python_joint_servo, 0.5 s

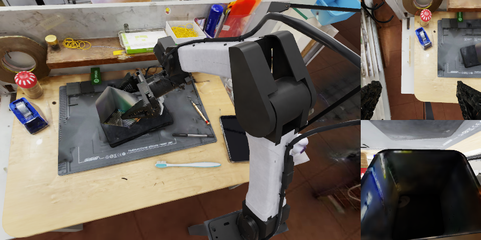R joints 14 123 85 -44 -72 101, 361 15 115, -18 93 -31, -98 -17 5, 75. L joints 12 76 100 -84 5 11, 274 285 327, 50 2 -87, -1 -100 -2, 94. Camera 53 2 565, 45 -25 -86, -27 -95 13
right.servo_j([0.237, 2.155, 1.475, -0.761, -1.258, 1.759])
right.gripper.move(0.075)
left.servo_j([0.211, 1.327, 1.746, -1.466, 0.090, 0.191])
left.gripper.move(0.094)

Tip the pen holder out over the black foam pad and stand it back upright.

right.servo_j([0.246, 2.134, 1.590, -0.980, -0.992, 1.556])
right.gripper.move(0.050)
